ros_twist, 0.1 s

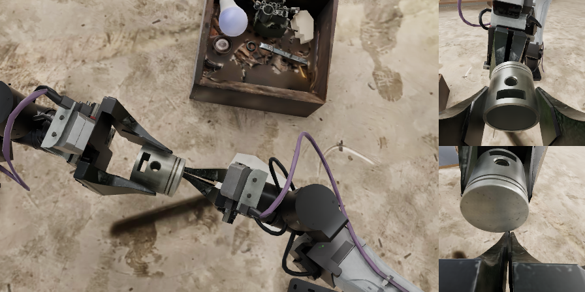R 125 -10 248, 3 100 0, 98 -3 18, 1. L 107 25 296, -2 -98 18, -100 2 0, 57. Camera 11 3 866, 27 -9 -96, 30 -94 17

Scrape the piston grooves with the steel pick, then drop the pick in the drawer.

right_twist: {linear: {x: -0.021, y: -0.001, z: 0.002}, angular: {x: -0.02, y: 0.66, z: -0.01}}
right_gripper: {position: 0.000}
left_twist: {linear: {x: -0.004, y: 0.000, z: -0.007}, angular: {x: 0.00, y: -0.62, z: -0.03}}
left_gripper: {position: 0.015}
